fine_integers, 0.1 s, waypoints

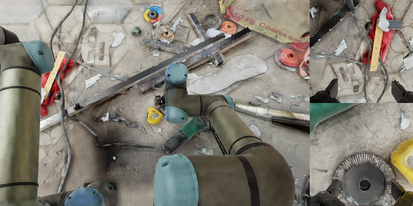R 411 -91 21, -1 0 -100, -17 99 0, 87. L 499 405 327, 34 -7 -94, 21 98 0, 88. Camera 82 -3 974, 33 -2 -94, -2 -100 1
41087,-9145,2100,2680,-31226,-37,8716,49950,40452,32718,2890,27743,-532,8760

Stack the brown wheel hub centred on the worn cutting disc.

43269,-9117,9244,2678,-31269,9,8759,49938,40457,32716,2904,27734,-542,8718
